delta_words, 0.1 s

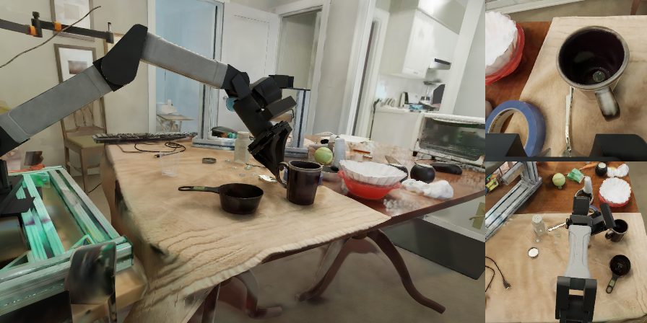R 104 186 680, 64 71 -29, -66 31 -68, 24. Camera 232, 2 25 97, 100 -8 0

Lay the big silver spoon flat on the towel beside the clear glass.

R left 2 down 4 near 5 tipnear 1 cw 1 close 1
